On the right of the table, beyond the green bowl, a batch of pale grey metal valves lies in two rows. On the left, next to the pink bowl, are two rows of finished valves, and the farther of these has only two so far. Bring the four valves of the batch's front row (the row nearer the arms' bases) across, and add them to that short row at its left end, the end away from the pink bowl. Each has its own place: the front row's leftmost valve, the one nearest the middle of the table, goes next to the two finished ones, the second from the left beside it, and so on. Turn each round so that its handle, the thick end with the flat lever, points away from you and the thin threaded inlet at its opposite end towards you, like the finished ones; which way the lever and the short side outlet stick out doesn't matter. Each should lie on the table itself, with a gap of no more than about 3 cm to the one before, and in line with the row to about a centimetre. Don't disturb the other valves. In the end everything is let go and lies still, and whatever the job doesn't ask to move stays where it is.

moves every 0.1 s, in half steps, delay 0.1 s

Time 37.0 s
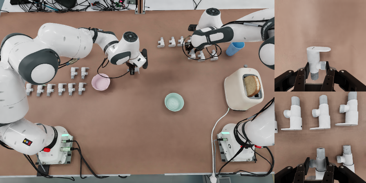C570 R591748411500600499600500497041e622610323 L486748376499600501505501400041e407614317

R437434470501470502490 L426434491497470497490
R429450467501464502490 L419448486496462498490
R424466465500462500490 L413462483496460495490
R423476464500462500490 L413468486496460495490
R420482466500462500490 L413476488498458494490
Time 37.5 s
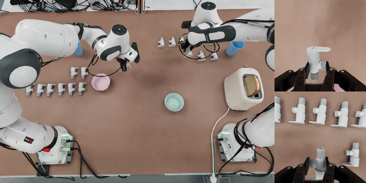C570 R578737407500600500599500515041e621605317 L471738376497600501522501402041e399605310

R420484469500460500490 L415478494500458494490
R420488472501460502490 L417482496502458493490
R420490475501460502490 L419484496503458492490
R418494476500460503490 L421486497502458490490
R417498474498460501490 L419486499502458490490
